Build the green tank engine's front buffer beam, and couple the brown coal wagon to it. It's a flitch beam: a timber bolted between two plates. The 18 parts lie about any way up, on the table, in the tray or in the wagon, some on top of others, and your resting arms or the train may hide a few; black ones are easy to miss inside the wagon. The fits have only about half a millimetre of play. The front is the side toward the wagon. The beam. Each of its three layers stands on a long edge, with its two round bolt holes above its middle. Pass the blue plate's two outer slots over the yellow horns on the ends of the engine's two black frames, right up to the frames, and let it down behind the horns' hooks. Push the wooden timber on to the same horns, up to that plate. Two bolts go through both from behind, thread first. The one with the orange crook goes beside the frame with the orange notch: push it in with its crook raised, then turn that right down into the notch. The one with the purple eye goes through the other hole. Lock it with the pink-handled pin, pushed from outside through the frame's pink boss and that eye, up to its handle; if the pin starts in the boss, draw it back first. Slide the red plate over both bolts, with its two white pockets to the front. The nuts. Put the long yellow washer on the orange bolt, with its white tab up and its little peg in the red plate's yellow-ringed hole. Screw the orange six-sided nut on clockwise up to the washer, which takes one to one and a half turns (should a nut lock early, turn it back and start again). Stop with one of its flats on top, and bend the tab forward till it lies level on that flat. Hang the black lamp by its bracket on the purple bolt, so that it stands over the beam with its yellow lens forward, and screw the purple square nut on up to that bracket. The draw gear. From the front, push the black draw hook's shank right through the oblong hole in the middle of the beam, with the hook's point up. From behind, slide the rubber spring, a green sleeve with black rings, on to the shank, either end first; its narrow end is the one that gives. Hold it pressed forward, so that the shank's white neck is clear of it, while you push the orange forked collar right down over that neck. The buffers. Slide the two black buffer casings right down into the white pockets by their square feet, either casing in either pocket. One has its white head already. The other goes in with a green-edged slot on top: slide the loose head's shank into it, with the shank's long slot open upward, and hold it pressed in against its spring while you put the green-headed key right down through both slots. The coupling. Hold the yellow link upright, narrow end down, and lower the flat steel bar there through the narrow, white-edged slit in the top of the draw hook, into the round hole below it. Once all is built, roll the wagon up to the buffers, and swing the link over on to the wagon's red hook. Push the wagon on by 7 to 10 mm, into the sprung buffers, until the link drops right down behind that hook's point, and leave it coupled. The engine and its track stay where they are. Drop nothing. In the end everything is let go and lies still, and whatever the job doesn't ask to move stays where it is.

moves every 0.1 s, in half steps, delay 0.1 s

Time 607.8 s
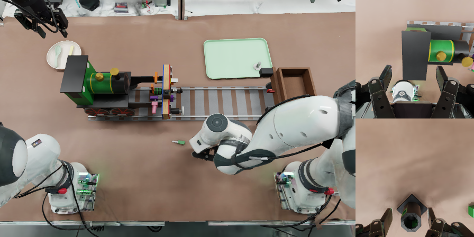C569 R531758313499600499402499519057e598601288 L392651387499600498600501503070e401595270

hold
hold
hold
hold
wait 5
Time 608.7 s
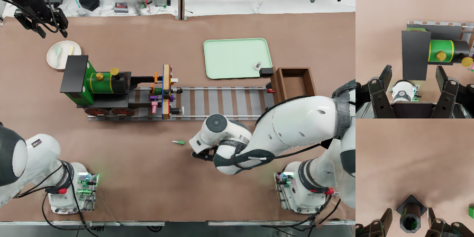C569 R531758313499600499402499519057e597601288 L392651387499600498600501503070e401595270

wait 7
R500500500500500500460
R500500500500500500460
R500500500500500500460
R500500500500500500460
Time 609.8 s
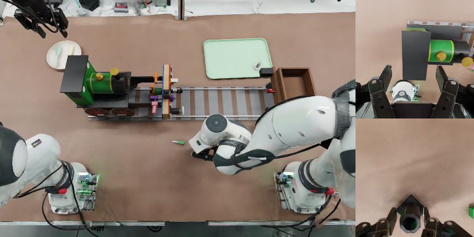C569 R531758313499600499402499519036e597601288 L392651387499600498600501503070e401595270

R502500500500500500472
R502500500500500500472
R502500500500500500472
hold
